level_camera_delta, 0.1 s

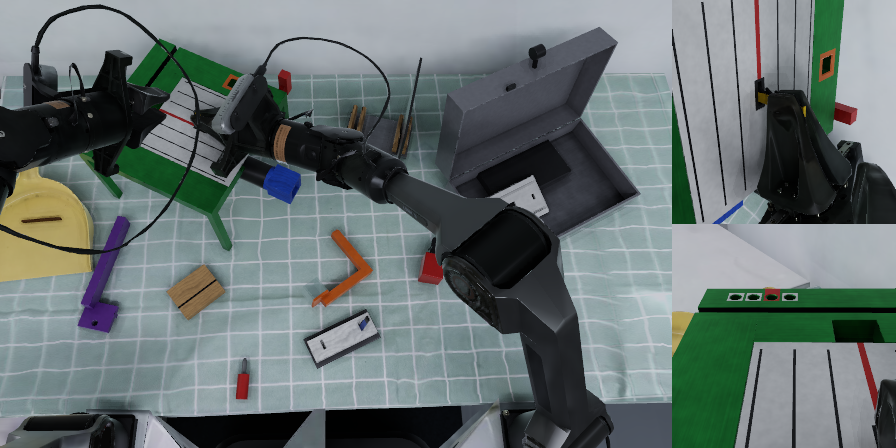R -172 660 422, -89 25 37, 39 2 92, 2. L -207 567 383, 42 64 65, 29 -77 57, 20. Camera 847, 3 93 37, 100 -3 0

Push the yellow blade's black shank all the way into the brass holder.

R500498500501499501498 L500500500500500500501
